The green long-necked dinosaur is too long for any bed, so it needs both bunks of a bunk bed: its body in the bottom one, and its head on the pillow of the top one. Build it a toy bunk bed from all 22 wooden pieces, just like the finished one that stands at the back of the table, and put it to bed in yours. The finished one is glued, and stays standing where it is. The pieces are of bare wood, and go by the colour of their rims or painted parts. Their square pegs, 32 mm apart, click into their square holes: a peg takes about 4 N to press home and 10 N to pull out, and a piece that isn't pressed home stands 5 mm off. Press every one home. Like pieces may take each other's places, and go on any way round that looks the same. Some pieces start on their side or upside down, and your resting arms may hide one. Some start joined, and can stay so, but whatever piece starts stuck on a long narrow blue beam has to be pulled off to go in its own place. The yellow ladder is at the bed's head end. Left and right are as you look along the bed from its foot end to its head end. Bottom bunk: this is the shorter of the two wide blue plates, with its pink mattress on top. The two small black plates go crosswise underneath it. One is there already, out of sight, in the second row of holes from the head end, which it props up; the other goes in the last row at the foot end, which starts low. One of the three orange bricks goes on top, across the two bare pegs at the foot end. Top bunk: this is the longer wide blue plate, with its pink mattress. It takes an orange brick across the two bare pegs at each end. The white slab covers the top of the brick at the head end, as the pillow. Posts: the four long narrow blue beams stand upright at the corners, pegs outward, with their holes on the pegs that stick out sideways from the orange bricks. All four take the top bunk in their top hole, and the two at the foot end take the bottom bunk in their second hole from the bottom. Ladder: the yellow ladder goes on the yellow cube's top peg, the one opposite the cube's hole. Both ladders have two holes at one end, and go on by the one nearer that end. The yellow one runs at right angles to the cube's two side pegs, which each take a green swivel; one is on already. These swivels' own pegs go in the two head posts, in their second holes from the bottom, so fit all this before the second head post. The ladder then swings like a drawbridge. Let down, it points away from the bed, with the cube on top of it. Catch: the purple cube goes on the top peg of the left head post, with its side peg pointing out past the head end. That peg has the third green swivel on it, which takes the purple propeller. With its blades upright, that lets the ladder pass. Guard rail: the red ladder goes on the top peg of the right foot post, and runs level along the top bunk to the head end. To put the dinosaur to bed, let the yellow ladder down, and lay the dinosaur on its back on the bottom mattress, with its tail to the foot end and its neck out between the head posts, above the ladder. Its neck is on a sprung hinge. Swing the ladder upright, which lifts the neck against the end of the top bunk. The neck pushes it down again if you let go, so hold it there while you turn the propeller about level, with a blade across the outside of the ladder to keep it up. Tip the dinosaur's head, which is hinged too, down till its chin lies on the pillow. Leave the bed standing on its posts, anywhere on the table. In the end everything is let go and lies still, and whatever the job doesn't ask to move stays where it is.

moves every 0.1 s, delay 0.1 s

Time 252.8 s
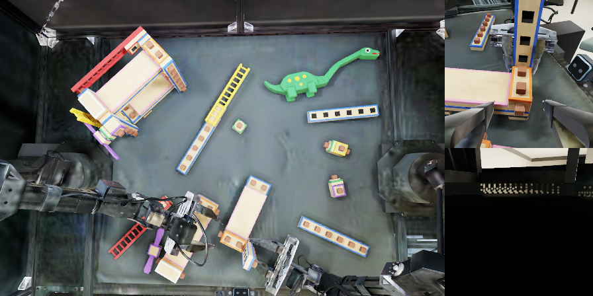C584 R507702204410498543457501410031 L488696214580550466534510593054

L517496506490487513500
L519495507490486512500
L519494507490486512500
L518494509491485512500
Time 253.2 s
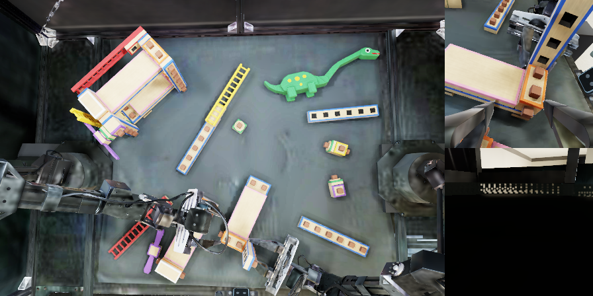C584 R507702204410498543457501410031 L492696217576559472514527595054

L517494510492484511500
L517493511492484511500
L516493511491483511500
L515493513492483510500
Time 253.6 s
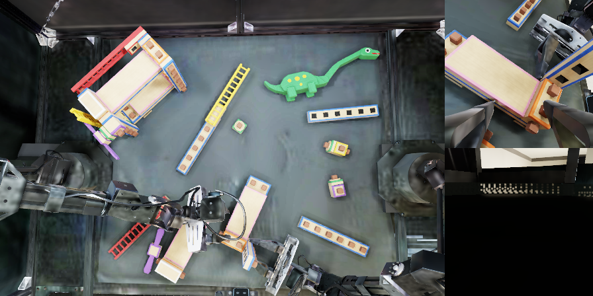C584 R507702204410498543457501410031 L496695220571568481489538592054

L515493512492483510500
L514493512492481510500
L513493512493481509500
L512493512494482508500
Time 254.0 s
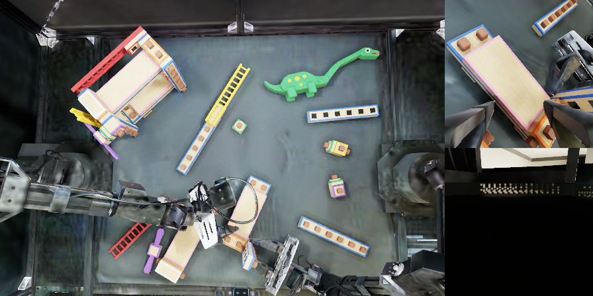C584 R507702204410498543457501410031 L499695224565575489463544582054

L511493512495482508500
L511493512495481508500
L509494511495481508500
L509493510495481508500
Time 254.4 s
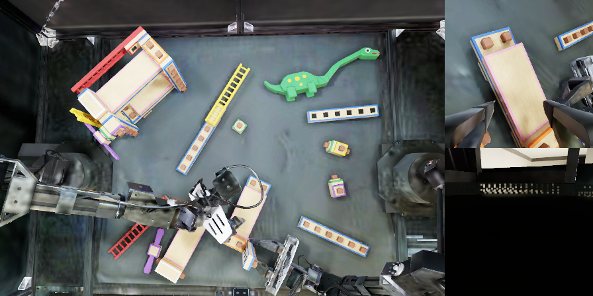C584 R507702204410498543457501410031 L501694227558581496443544569054

L508494510496480508500
L507494510496480508500
L506494509496480507500
L505494508497480507500
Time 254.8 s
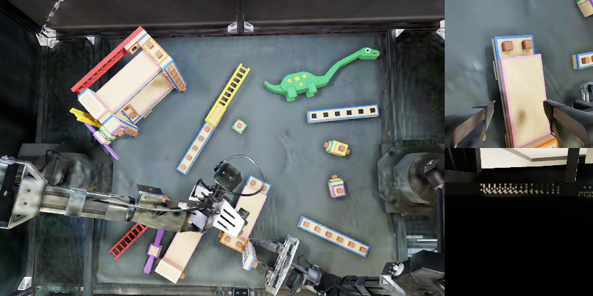C584 R507702204410498543457501410031 L502694230548587504423540549054

L505495506497480507500
L504495506497480507500
L502495505498480507500
L501495503498479508500
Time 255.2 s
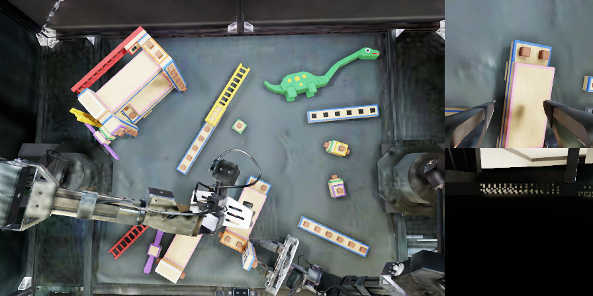C584 R507702204410498543457501410031 L502695233537592511409533526054

L500494502498479508500
L499494500498480507500
L498495499499480507500
L497494497500480508500
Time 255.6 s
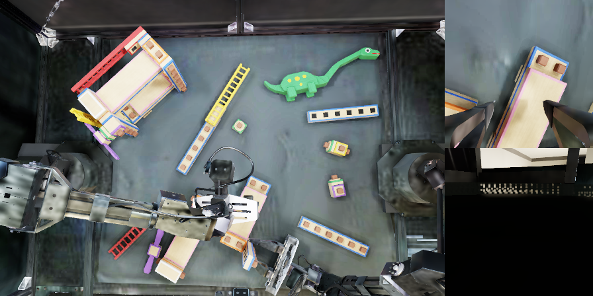C584 R507702204410498543457501410031 L501695234522596517403523497054

L496495496500480508500
L495494495501480508500
L495493493501480508500
L493492493502480508500
